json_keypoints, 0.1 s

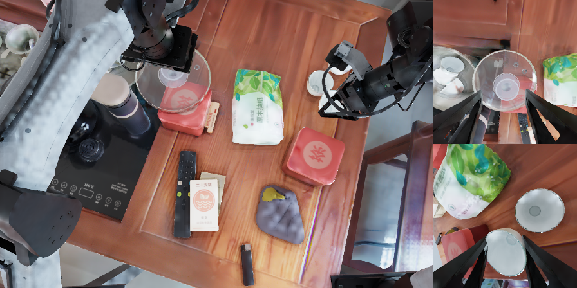R 384 -229 58, -3 52 -86, 66 -63 -40, 55. L 455 103 139, 24 -6 -97, -25 -97 -1, 69. Camera 163 30 626, 25 -3 -97, -4 -100 2
{"right": {"points": [387.7, -290.6, 160.6, 359.4, -205.1, 73.0, 408.7, -252.3, 42.8]}, "left": {"points": [426.3, 110.0, 255.6, 444.1, 60.3, 139.0, 466.6, 146.4, 139.7]}}

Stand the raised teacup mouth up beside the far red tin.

{"right": {"points": [385.6, -294.3, 151.0, 355.3, -210.5, 63.3, 401.3, -254.6, 33.4]}, "left": {"points": [425.9, 111.0, 252.2, 442.6, 61.8, 135.1, 464.6, 148.7, 136.1]}}
